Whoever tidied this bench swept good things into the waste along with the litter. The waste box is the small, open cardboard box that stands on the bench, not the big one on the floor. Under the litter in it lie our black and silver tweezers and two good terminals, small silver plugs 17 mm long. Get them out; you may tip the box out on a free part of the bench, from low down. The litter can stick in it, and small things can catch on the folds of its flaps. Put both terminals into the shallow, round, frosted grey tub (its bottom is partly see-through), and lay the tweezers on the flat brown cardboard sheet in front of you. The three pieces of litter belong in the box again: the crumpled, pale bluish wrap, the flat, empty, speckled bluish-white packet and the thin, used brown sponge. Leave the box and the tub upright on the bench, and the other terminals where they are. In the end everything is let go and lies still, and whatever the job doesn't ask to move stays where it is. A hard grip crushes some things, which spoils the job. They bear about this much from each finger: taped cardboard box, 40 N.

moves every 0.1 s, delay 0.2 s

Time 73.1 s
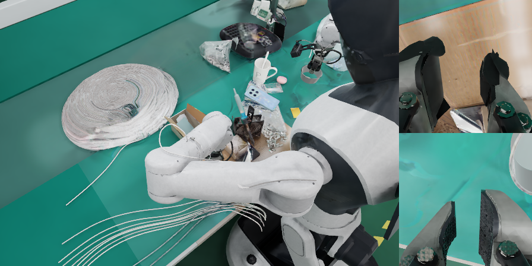C555 R636746501497600500540502592016e691657449 L507759386493600496460501592024e481656327

R467479443500484501500 L433502503498495506500
R466479443501484501500e499505501 L440502502498496506500
R466480443501485501500e494506505 L446501501498496506500
R465484440499484501500 L459501502498497504500
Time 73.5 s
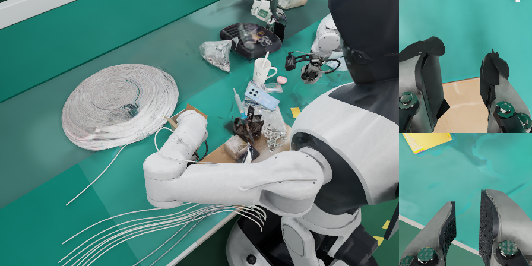C555 R622738479496600499520502598016e693657447 L482761386486599492455500589024e481655325

R465485441499484501500 L466501502499498503500
R464487442500485501500 L478501501
R462488443500486501500 L486501500499499501500
R461490443500486501500 L495500501e500491508
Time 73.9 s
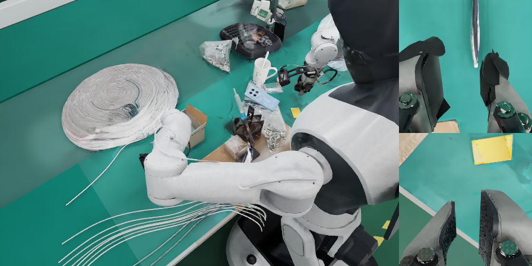C555 R605731453496600498498502600016e684658453 L465761387480598490452499588024e481655327

R460492443500486501500 Le500489508
R460495443500487501500 L498498500
R459497443500488501500 L499498501
R458501444500488501500e423495506
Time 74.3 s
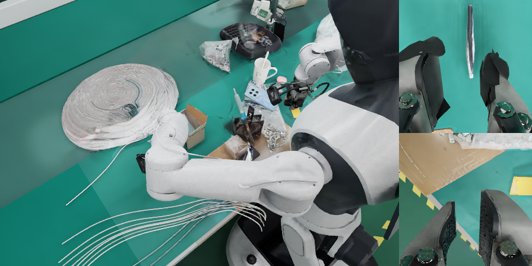C555 R589728431495600497480502598016e663659461 L464762387480597489451500587024e481654329

R457503445499489501500e421493497
R456509450500491501500 Le500491505
R454515452500493502500 Le500490506
R454525456499495503500 L498499500
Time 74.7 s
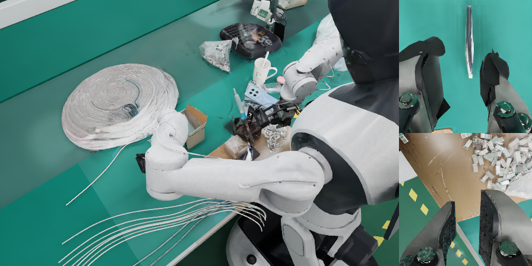C555 R574729411494600496468502595016e637659462 L464762387480597489451500587024e481653329

R454532460498497504500e449513475
R456541467497500504500e458517474
R456545473498502505500
R461544478498503504500 Le501490506
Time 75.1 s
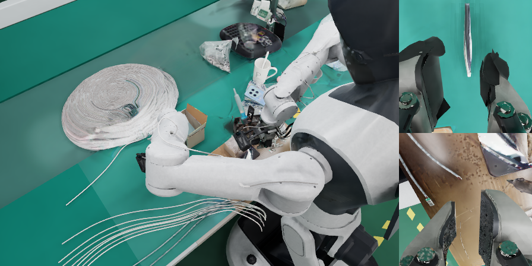C555 R554739395489599494462501593016e614664454 L464761387480597489452500588024e481651331

R466540478498503504500 Le501489507
R472533483498502503500 L498499500
R478527485498501502500
R485518491
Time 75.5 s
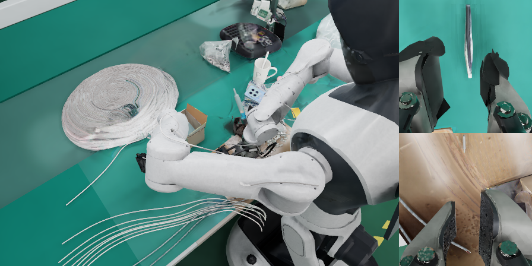C555 R537756386481598492465501594016e603674443 L464761387480597489452500588024e482649332

R492512493
R496505497 Le501492505
R499502498 Le501492505
Re502505500
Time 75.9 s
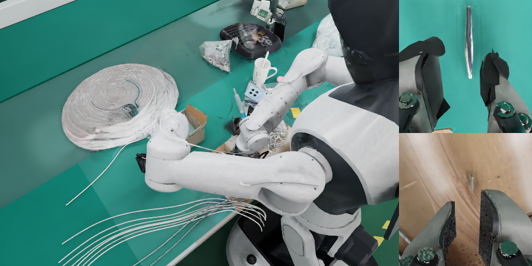C555 R532761383480598491466501594016e600678439 L464762387480597489451500587024e482649332

hold
hold
hold
hold
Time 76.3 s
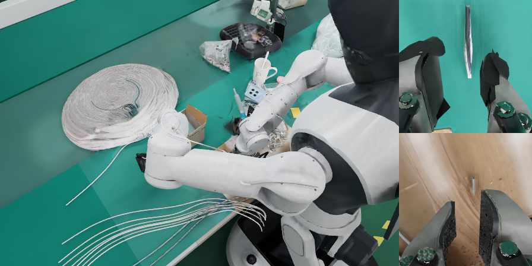C555 R532762383480598491466501594016e600679438 L464761387480597489452500588024e482648333

hold
hold
hold
hold
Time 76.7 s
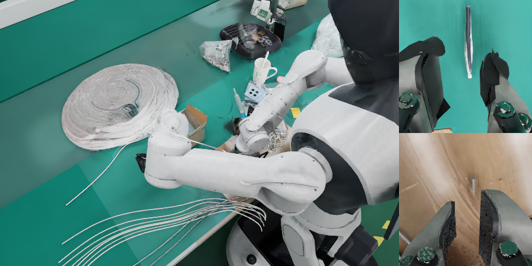C555 R532762383480598491466502594016e599679437 L464762387480597489452500587024e482648333

R502507501502500495500 L501506502504499495500
R503514502504500489500 L503513503507499490500
R504520501505499486500 L501520500507498487500
R504524501505499485500 L502524501507498486500
R503523501504500490500 L499523500504498491500
R501521500502500495500 L499521497501498496500e502510509
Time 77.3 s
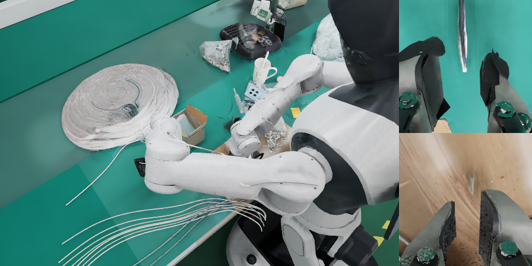C555 R534768384498600496466503594016e595680431 L466768390498600500451499587024e482651332

R501515500 L501515499e502504510
R501510499 L500511497
R500505499 L499506498
R501502499 L501503498
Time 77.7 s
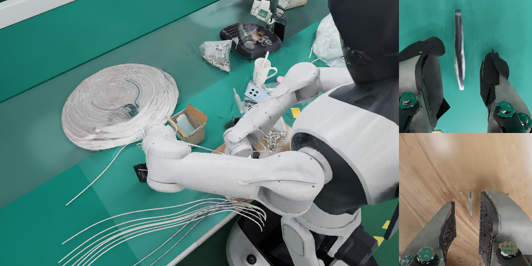C555 R534774384502600498466503594016e592682426 L465774390501600502449499586024e482654334

hold
hold
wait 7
R499500501500500500484 L500501500500500500476
R499501501500500500484 L499501500500500500476
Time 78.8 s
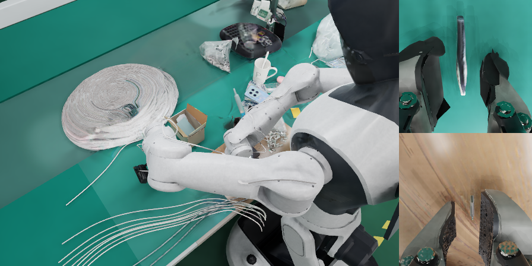C555 R534775384503600498466503594016e592682426 L465775389501600501449500586024e482655334

R499501501500500500493 L499501500500500500488
hold
hold
hold
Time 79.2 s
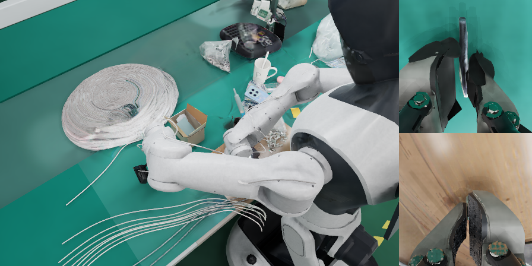C555 R534775384502600498466502594001e592682426 L465775389501600501449500586004e482655334

hold
R501489500 L501494500
R501477500 L501488499
R505456502 L503477500
R510442505500500502500 L505471500
R521438512499499503500 L515470503
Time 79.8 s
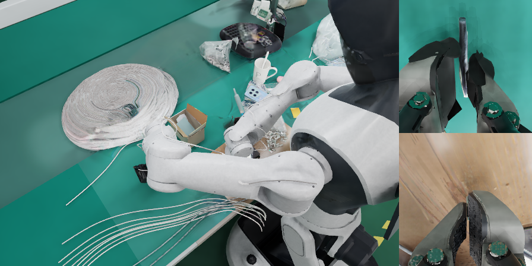C555 R535769384503600498466503594001e593679429 L466772389501600500449500586004e482653333

R531441518499498504500 L522472504
R541450526499498504500e534460546 L534481507
R547455529499498504500e543459544 L539488508501499500497e501487504
R549463538500500504500 L545494508e502491509
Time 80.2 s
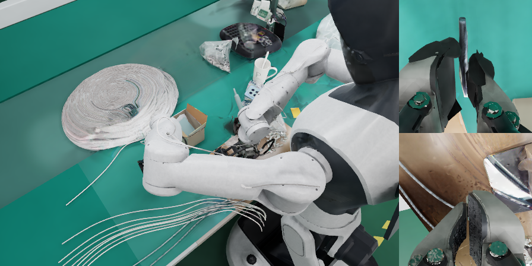C555 R546747389500600497464503593001e601667443 L473762389501600500449500586004e481647329

R549468540500501503500 L545497507
R548475544500504502500 L545499507500500500497
R548480547500506502500e574475523 L543499508
R546488552500508501500e578478515 L540499506500500499497
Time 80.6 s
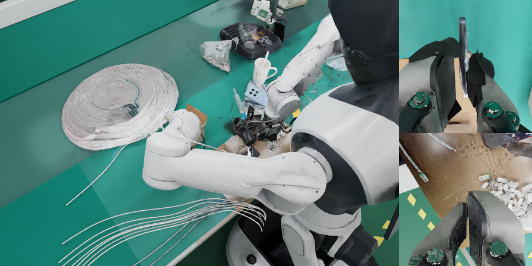C555 R565734403496600496465502593001e622655458 L490760392501600501447500585004e482644332

R545493556501510500500 L539500505
R544498557501512500500 L534504505
R544500556500512499500 L532507505500500500497e503513512
R543502557500512499500 L525512503e503517510
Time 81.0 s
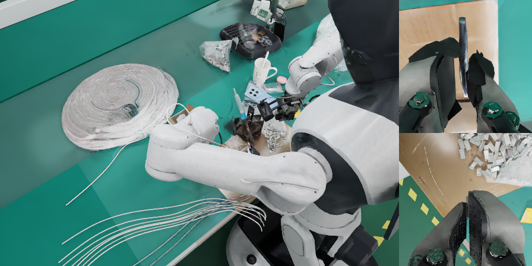C555 R586729427494600497477501597001e656649462 L507761395501600501447499585004e483646338

R541504558500513500500 L522516502
R539507559500515500500 L513518501
R539509559500515500500 L509519501
R538512559500515500500 L505517500
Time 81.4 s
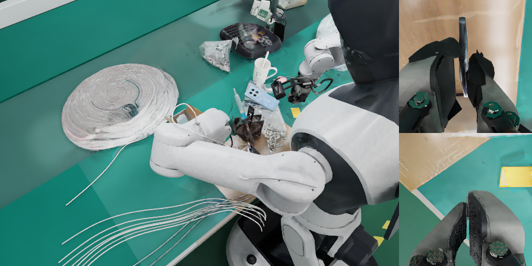C555 R603731449494600498493502600001e682651455 L515766396501600501447499585004e485651343

R537514559500516500500 L503515499
R535516560500517500500 L500512499
R535517560500516500500 L500511499
R536518559500516500500 L499507499
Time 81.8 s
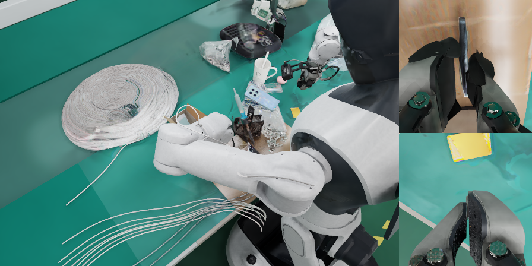C555 R616736470494600499511502599001e693654448 L517771397501600502447499585004e486654345

R536518559500516500500 L499505498
R536518559500516500500 L499502499
R535518559500516500500
R535518559500516499500
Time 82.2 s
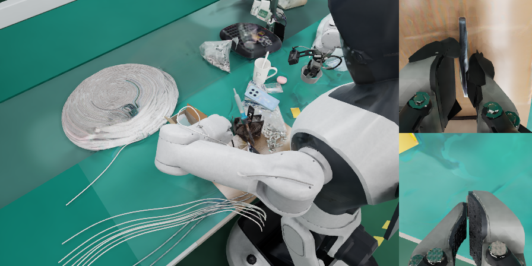C555 R630743494493600501532502595001e694655447 L516774397501600501446499584004e486656346

R535518559500516499500e480511514
R530525551500513499500e475516515
R525535541499512499500
R516541523498507498500
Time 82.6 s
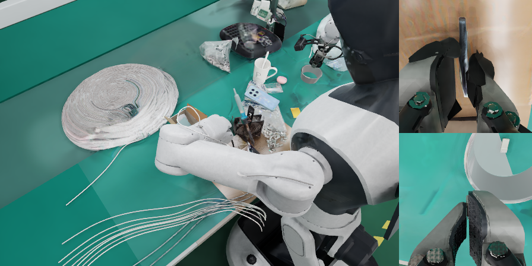C555 R644750517493600502551501586001e687657452 L516774396501600501447499584004e486656346

R509542512499503498500
R504538502
R503532499498501498500
R501521498
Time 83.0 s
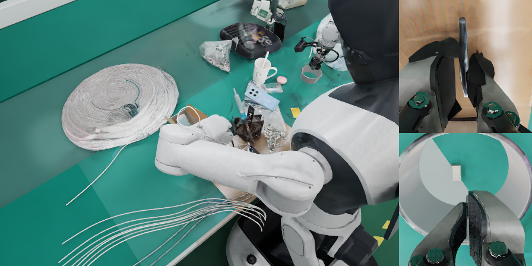C555 R650767526494600502558502581001e676665457 L516774396501600501446499584004e486656346

R500513499
R500506500
R500503499
hold
